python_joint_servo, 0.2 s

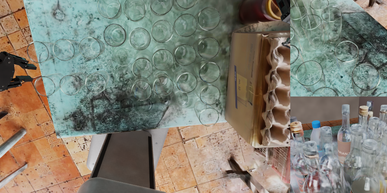R joints 15 123 -84 -88 -162 -46 173, 517 -225 243, 80 13 -58, 14 -99 -3, 64. L joints -10 -58 131 74 58 64 -59, 198 311 190, -4 -53 -85, -98 17 -6, 28. Camera 353 54 689, -26 -7 -96, 27 -96 0
right.servo_j([0.257, 2.138, -1.458, -1.538, -2.821, -0.803, 3.021])
right.gripper.move(0.064)
left.servo_j([-0.176, -1.014, 2.282, 1.294, 1.015, 1.113, -1.031])
left.gripper.move(0.028)

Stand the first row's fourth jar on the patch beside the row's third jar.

left.servo_j([-0.173, -1.016, 2.282, 1.295, 1.015, 1.118, -1.030])
left.gripper.move(0.029)
